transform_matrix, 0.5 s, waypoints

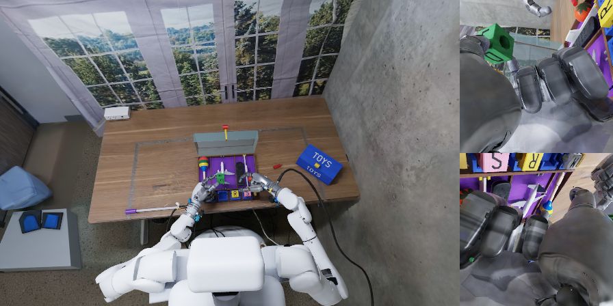R 407 -69 139, -13 78 -61, -96 5 28, 43, tips -48 -141 243, -45 -193 243, -15 -141 140, 8 -146 132, 23 -149 128. L 406 47 196, 25 -92 31, 82 3 -56, 33, tips -63 140 232, -63 182 232, -27 144 136, -6 144 133, 13 147 129. Camera -112 -8 1353, 51 0 -86, 0 -100 0
right matrix: -0.248 -0.960 -0.132 0.407 -0.618 0.052 0.784 -0.069 -0.746 0.276 -0.607 0.139; gripper: 0.043; thumb: -0.048 -0.141 0.243; index: -0.045 -0.193 0.243; middle: -0.015 -0.141 0.140; ring: 0.008 -0.146 0.132; little: 0.023 -0.149 0.128
left matrix: -0.509 0.825 0.247 0.406 -0.392 0.034 -0.919 0.047 -0.766 -0.565 0.306 0.196; gripper: 0.033; thumb: -0.063 0.140 0.232; index: -0.063 0.182 0.232; middle: -0.027 0.144 0.136; ring: -0.006 0.144 0.133; little: 0.013 0.147 0.129

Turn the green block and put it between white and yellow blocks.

right matrix: -0.493 -0.869 -0.038 0.413 -0.094 0.010 0.996 -0.041 -0.865 0.495 -0.086 0.181; gripper: 0.050; thumb: -0.049 -0.140 0.243; index: -0.046 -0.196 0.243
left matrix: -0.510 0.824 0.248 0.406 -0.391 0.035 -0.920 0.047 -0.766 -0.566 0.304 0.194; gripper: 0.000; thumb: -0.063 0.139 0.232
